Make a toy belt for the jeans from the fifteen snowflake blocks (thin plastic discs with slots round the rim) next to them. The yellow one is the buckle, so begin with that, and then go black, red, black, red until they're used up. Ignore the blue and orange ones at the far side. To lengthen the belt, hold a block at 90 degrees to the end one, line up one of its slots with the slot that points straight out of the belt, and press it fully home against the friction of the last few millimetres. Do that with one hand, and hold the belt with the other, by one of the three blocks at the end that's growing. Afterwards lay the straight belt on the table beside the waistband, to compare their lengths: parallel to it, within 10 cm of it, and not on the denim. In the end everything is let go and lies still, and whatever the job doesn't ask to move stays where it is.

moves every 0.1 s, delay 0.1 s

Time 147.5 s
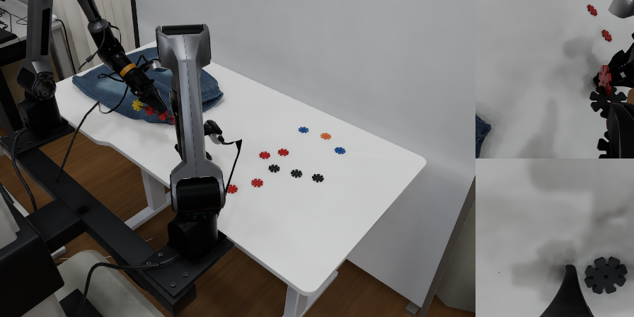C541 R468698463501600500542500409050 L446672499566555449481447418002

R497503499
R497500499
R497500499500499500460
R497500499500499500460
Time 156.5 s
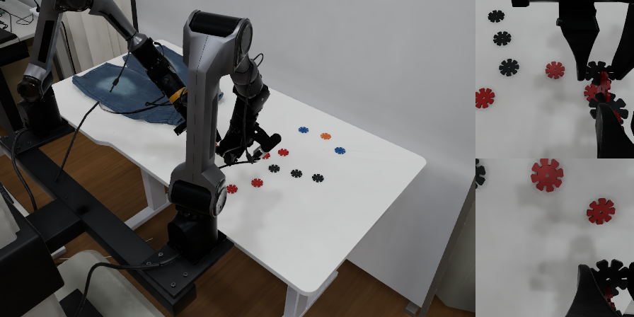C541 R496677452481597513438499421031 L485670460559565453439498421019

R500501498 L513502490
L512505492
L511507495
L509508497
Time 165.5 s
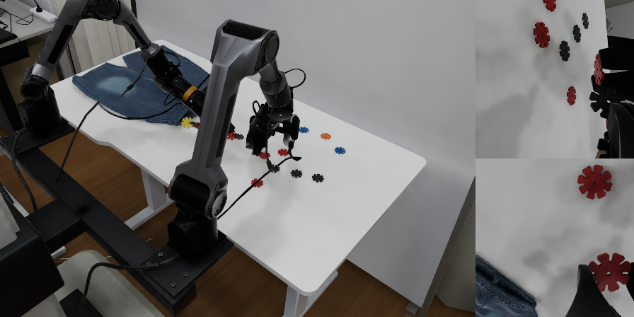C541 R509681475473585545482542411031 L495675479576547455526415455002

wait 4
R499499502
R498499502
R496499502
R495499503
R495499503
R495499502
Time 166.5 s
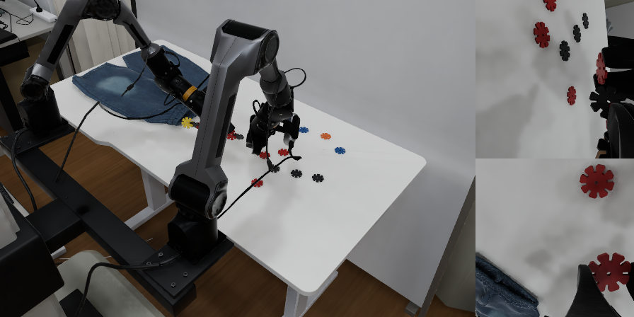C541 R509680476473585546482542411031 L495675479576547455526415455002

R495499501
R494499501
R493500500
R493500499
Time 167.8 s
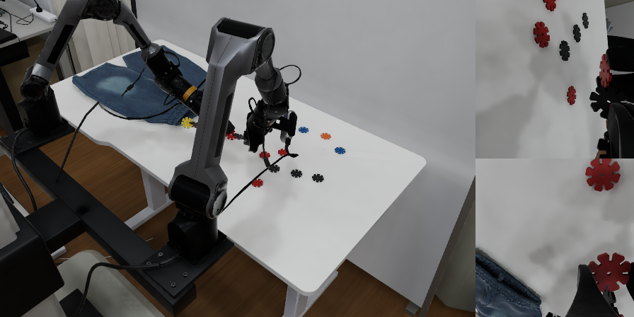C541 R507678477475585547482543412031 L495675479576547454526415455002

R493501499
R493501499
R494500499
R495500499
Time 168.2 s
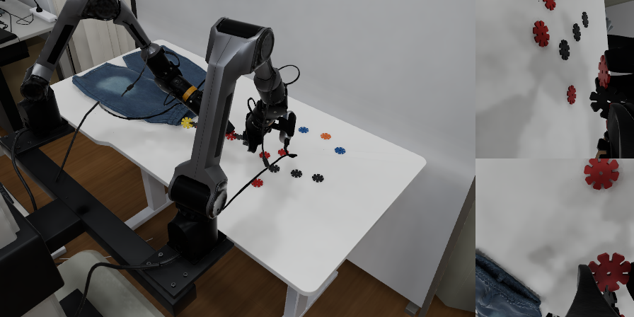C541 R506679477475585546482543411031 L495675479575547454526415455002

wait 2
R504501499
R507502499
R512504499
R516505500
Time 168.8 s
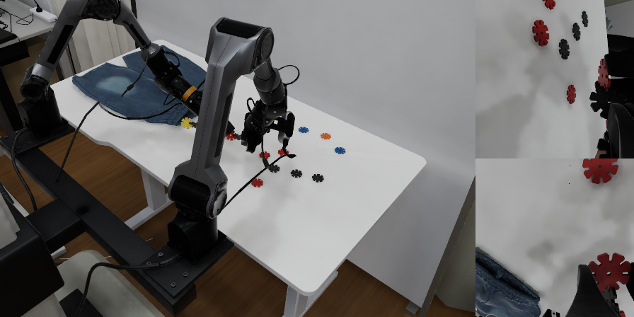C541 R506679476473585546481542411031 L495675479575547454526415455002

R519506500
R521507501
R520507500500500496490
R520507500499501495490
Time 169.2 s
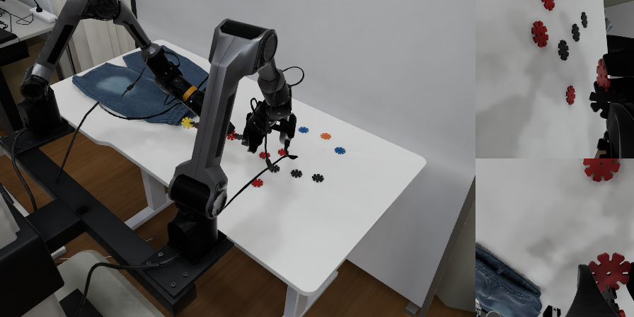C541 R506679476469583546481542411031 L495674479576547454526414455002

R517506500499501495490
R515506500499502495490
R514505500499502495490
R513505500499502495490
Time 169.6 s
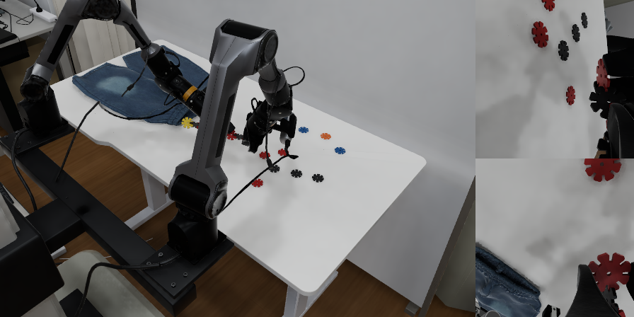C541 R506679477469583546481542411031 L495674479576547454526414455002

R513505500499502495490
R514505499500502495490
R515505499500502495490
R515505499499502494490
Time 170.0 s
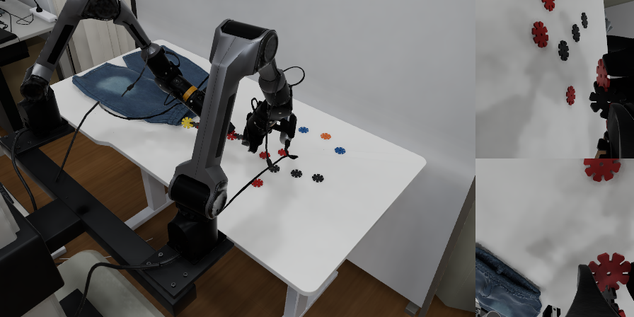C541 R506679477469583546481542411031 L495674479576547454526414455002

R514505499499502495490
R514505499499502495490
R512504499500502496490
R511504499500502496490
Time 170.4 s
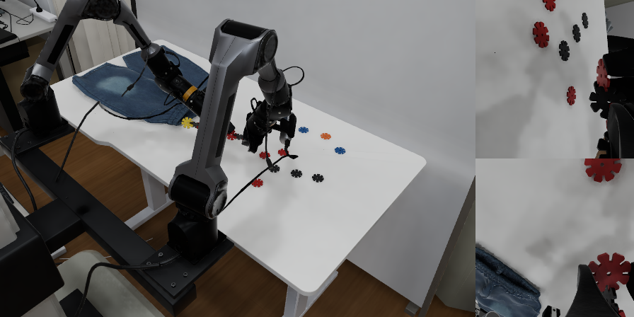C541 R506679477470584546481542411031 L495674479576547454526415455002

R510504499500501497490
R503502499
R498501499 L499500498
R497500500 L499500498
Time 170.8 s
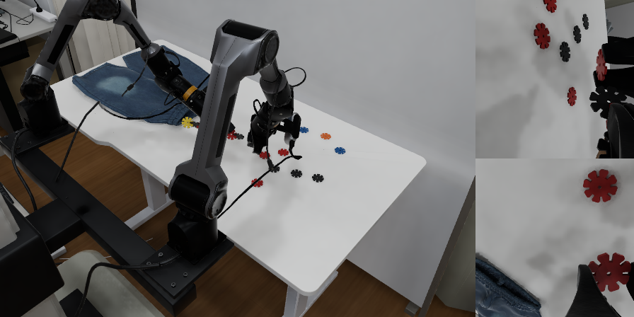C541 R510680476475585546481543411031 L495675479576547455526415455002

R497500500 L499500498
R497500501
R498499501
hold
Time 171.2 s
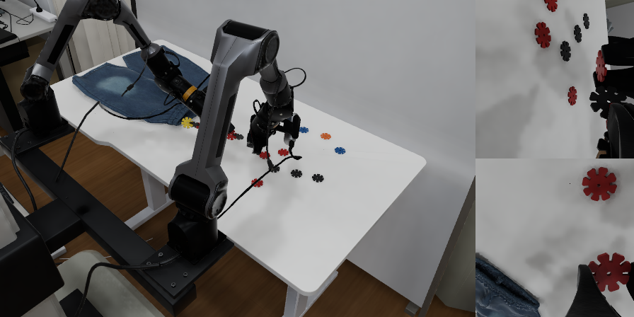C541 R509680476474585546482542411031 L495675479576547455526415455002

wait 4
R499500501
R497500501
R495500500
R495500500
R495500500
R494499499
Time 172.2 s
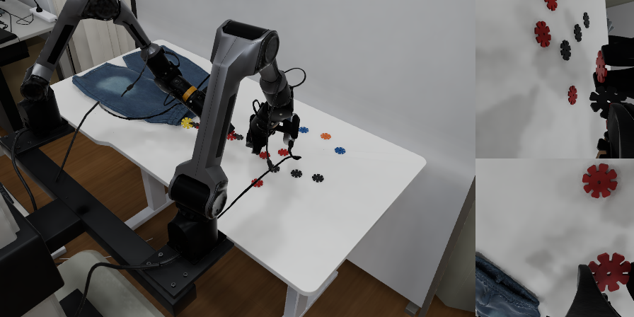C541 R509680476473585546482542411031 L495675479575547455526415455002

R494499499
R495498499
R495497500
R495496501
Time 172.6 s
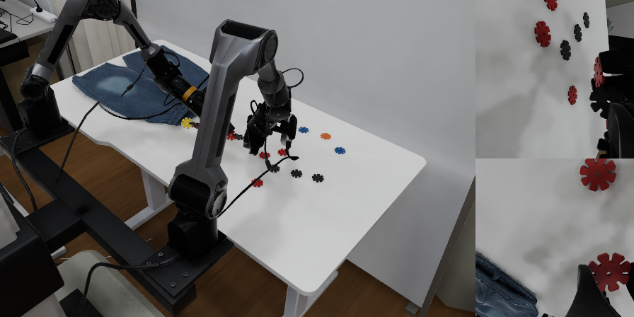C541 R507680476472585545482542411031 L495675479575547455526415455002

R495496501
R494496500
R495497500
R498497500
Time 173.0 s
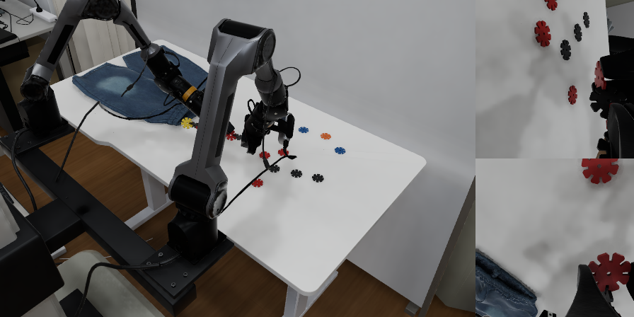C541 R505680476472585545483542411031 L495675479575547454526415455002

R499497500
R498497500
R499497500
R499497500
R499498500
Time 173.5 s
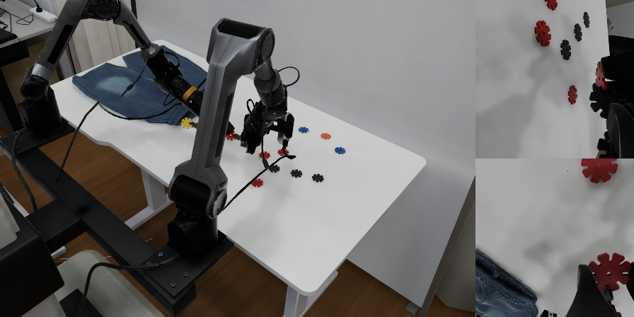C541 R505680476473585545482542411031 L495675479575547454526415455002

hold
hold
hold
hold
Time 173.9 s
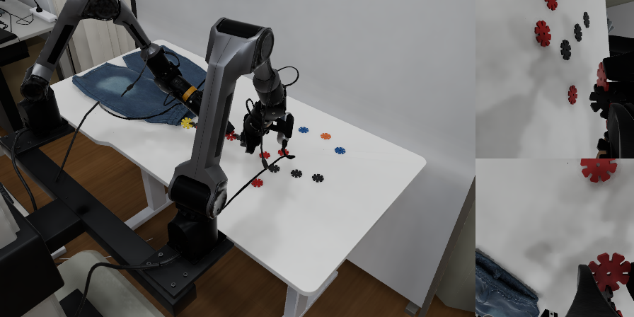C541 R505679476474585546482542411031 L495675479575547455526415455002

R490498500500497502490 L503498501
R481496500500495505490 L505496503500499498499
R464493498500491510490 L509493505500498497499
R447490495499486515490 L514489508500496496499
R436488493499483518490 L516487509499495496499
R426486490498481521490 L519484511499494495499
R431487490498482519490 L518485510499495495499
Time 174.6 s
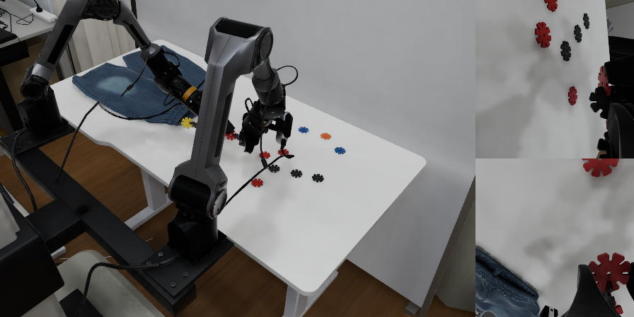C541 R504679476473585546482542411031 L495675479576547455526415455002

R432487490498482519490 L518485510499495495499
R432488490499482519490 L518485510499495495499
R432488490499481519490 L518486510499495495499
R432488490499482519490 L518485510499495495499
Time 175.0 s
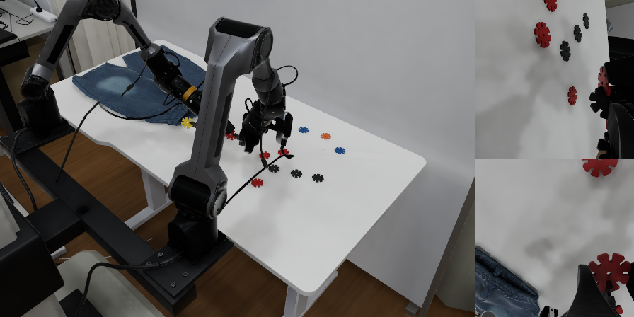C541 R504679476473585546481542411031 L495675479576547455526415455002

R433487490499482519490 L518485510499495495499
R432487490499482519490 L518485510499495495499
R433487491499482519490 L518486510499495495499
R465493496500490510490 L509493505500498497499
R498499501500499500490 L501500499501501500499
R501501500500500500490 L500500499
R504502499500501499490 L499501499500501500499
R504501499500500499520
R503500499500500499520
R514496495500500499516 L499500497504503499499
R525491491 L498500495507506498499
R533499488495499500500 L496499491512510496499
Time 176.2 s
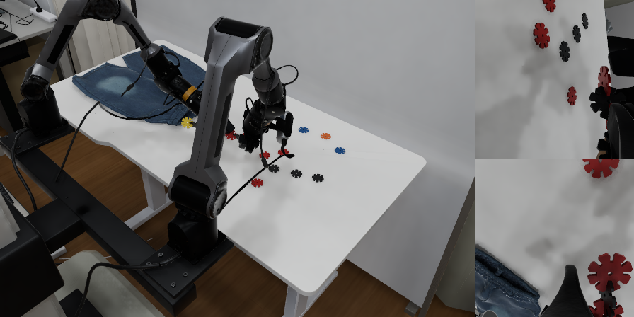C541 R505678476473585546481542411049 L495675479576547455525415454002

R537507488491497500500 L494498489516512495499
R528517486482497498500 L493497488519514493499
R516526482474498496500 L492498488521516492499
R515526482470501491500 L491499488522516492499
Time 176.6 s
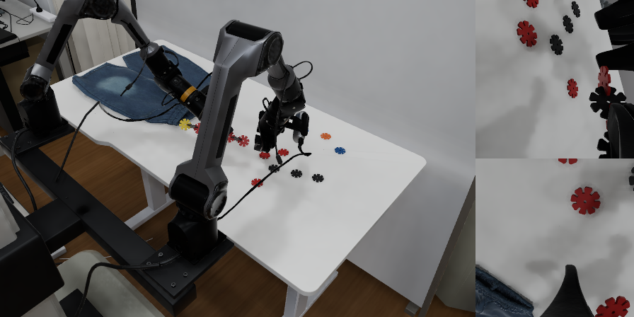C541 R515679473474589537483533407049 L494673475573548452512422439002

R518524483470503486500 L490500488522517492499
R525521488475505482500 L491500490521515493499
R530519493480506480500 L491500492519514494499
R523522496487504485500 L493501494515511495499
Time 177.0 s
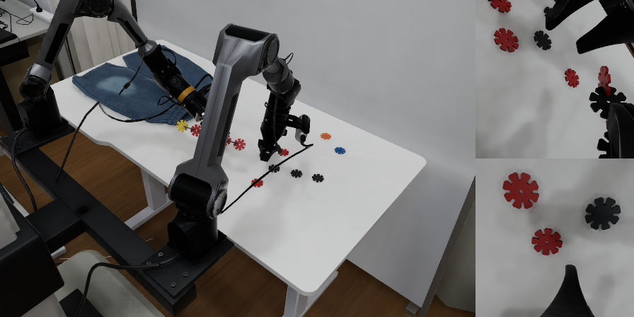C541 R520686469489599509483506402049 L491673471569552449492436423002

R516526497493502491500 L494501496512508496499
R509520498496500496500 L496502498508505498499
R507512500 L497502500505502500499
R507505501 L498501501503501501499
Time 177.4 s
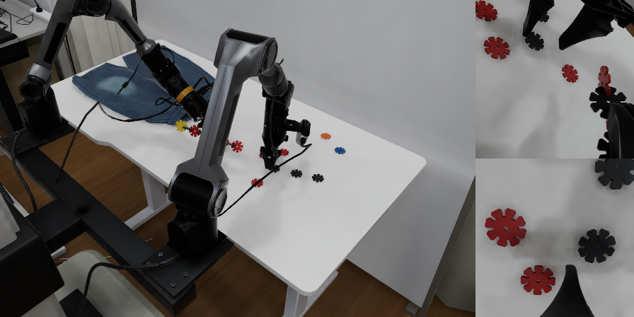C541 R523692467497600499480499402049 L490672469567554449482445418002

R507503502 L498501502
R506504502 L498501502
R506504501 L499501502
R505503500 L499501502
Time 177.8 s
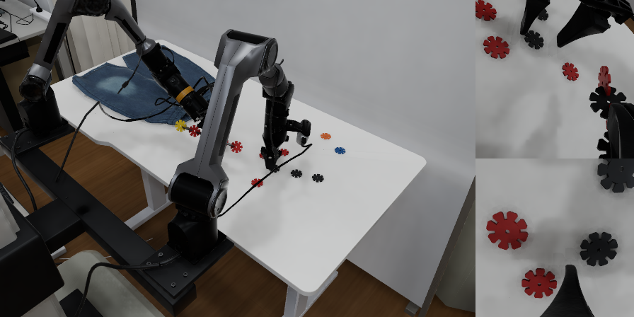C541 R524692467498600499481499402049 L490672469566555449481446418002

R503502501
R502501501
hold
hold
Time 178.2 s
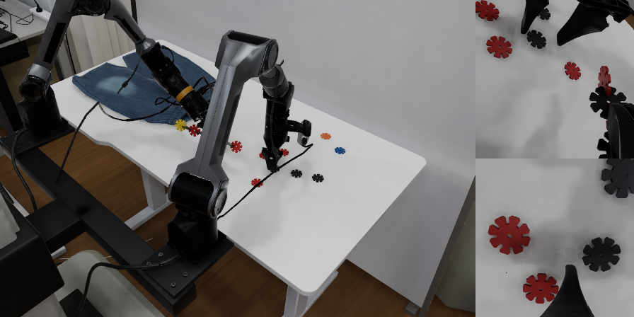C541 R524693468499600499482499402049 L490673470566555450481447417002

hold
R501508496501501499500
R501516492501502499500
R500519492
R499519492
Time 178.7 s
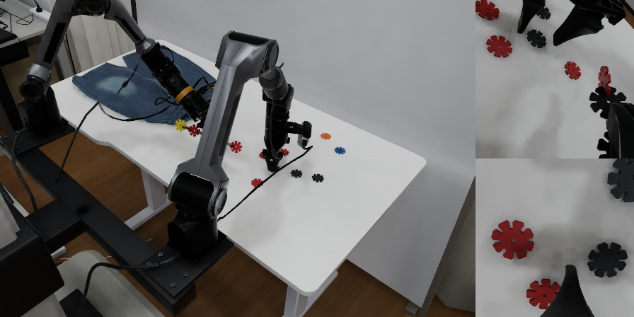C541 R525695468500600501481501402049 L490673470566556450481447417002

R499515494
R499512496
R500505496
R500502497
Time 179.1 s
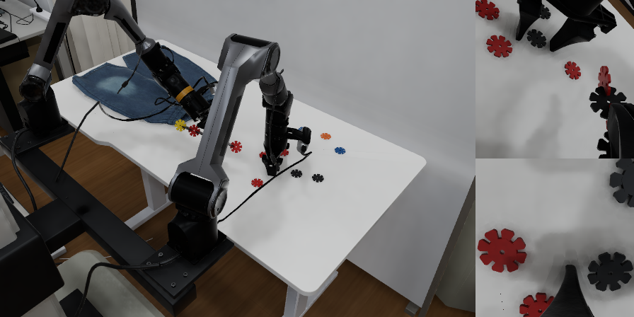C541 R525699467500600501480501402050 L490673470566556450481447417002

R500502497499500500460
R500503497499500500460
R500503497500500500466
R500502498500500500470
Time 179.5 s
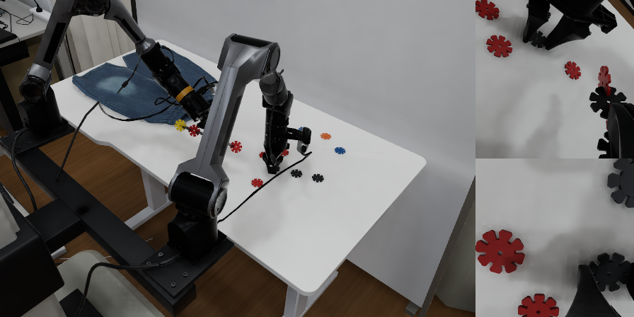C541 R525699467500600500480500402031 L490673470566556450481447417002

R499503498500500500470
R499503498500500500470
R500495499
R500487500
R499473497501501501490 L498499496506504498499
R497458494501502502490 L496499492511508496499
R483457471502512509490 L493498486520515492499
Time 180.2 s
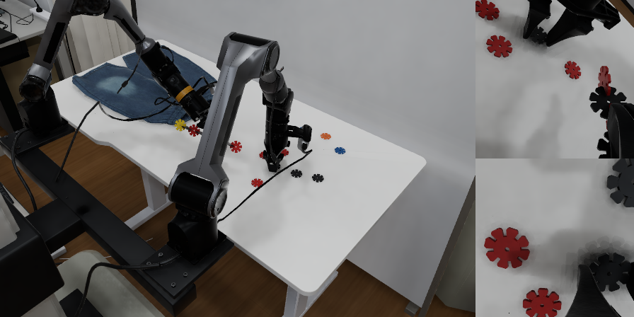C541 R526695468501600502480502402031 L489672469566556450480449416002

R468464448503521516490 L490498481526521489499
R454475435504530521490 L489497480530525486499
R448480435505534521490 L488497481532526486499
R451482464505527514490 L491498487526521489499
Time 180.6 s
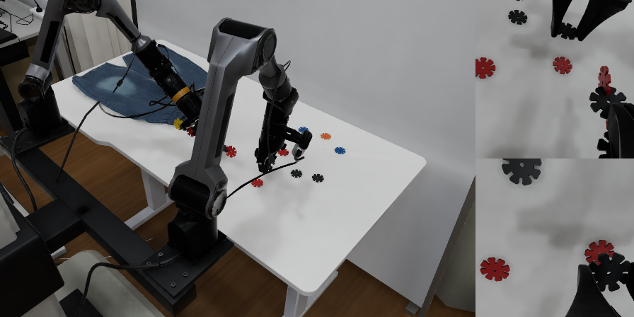C541 R516684451487599506457499410031 L486671463561562451455476414002

R456483491504518508490 L494499492519515492499
R468486508503509504490 L497500497510509495499
R475489513502505502490 L498501499505504497499
R481491511502503502490 L499501500503502499499
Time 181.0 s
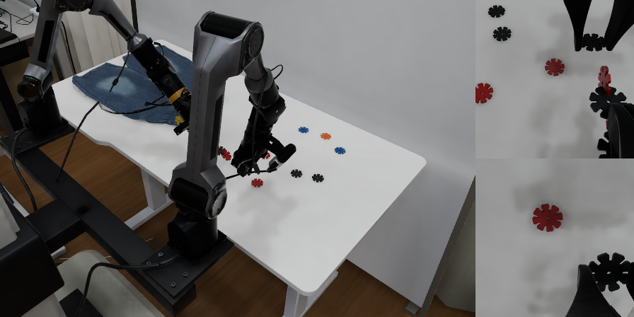C541 R504680446480597512441498420031 L484671460559566453440497420002

R485492508
R490493505
R493495503
R494495502
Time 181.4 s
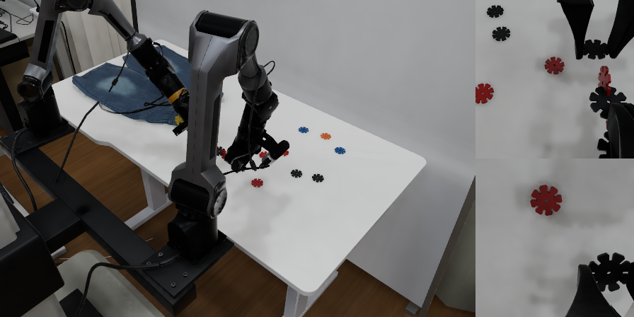C541 R501679448480597513439498420031 L484671461559567454439498421002

R495495502
R495495502
R495495502
R496496501
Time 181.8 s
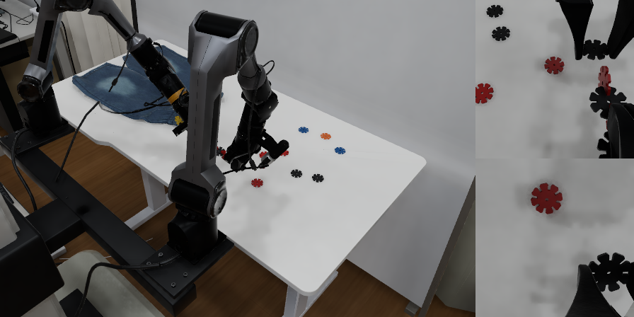C541 R500678448480597514439499421031 L484671460559567454439499421002

R497498500
R498499499
R498500498
R498500498
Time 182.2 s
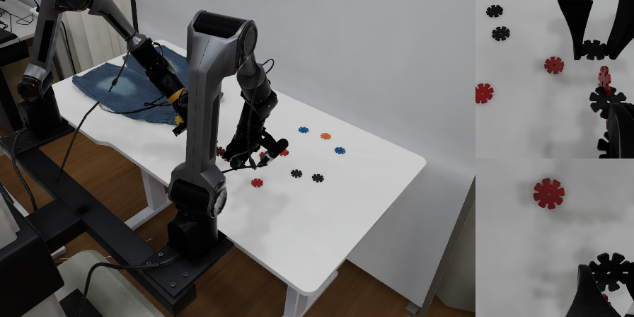C541 R500678449480597515438500421031 L484671460558567454439499421002

R498500498
hold
hold
hold
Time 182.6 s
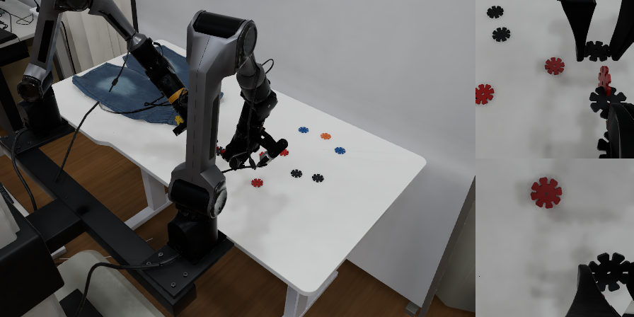C541 R500678449480597514438499421031 L484671460559567454439499421002

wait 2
R499501501
R498501502
R497501503
R497501504
R497501504
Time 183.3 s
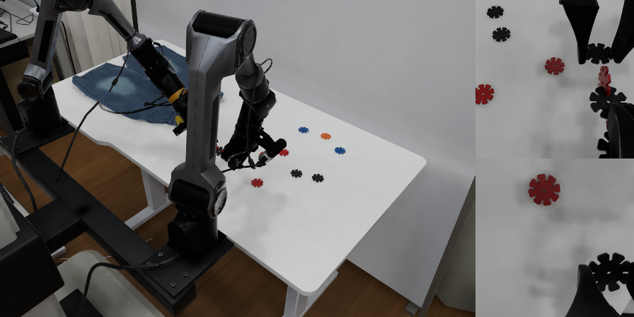C541 R498678449479597514439498421031 L484671460559567454439499421002

R498501504
R499501505
R499500505
R499500506
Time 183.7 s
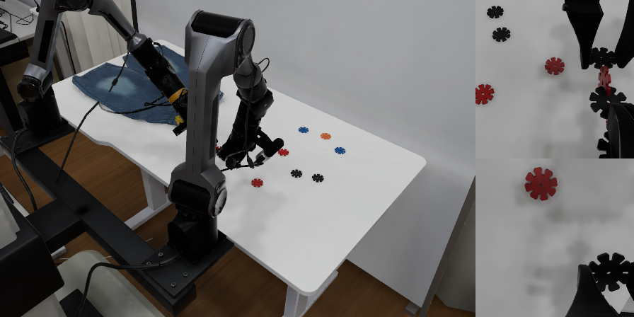C541 R497678449479597514439498421031 L484671460559567454439499421002

R499500506
R500499507
R500499508
R499498508
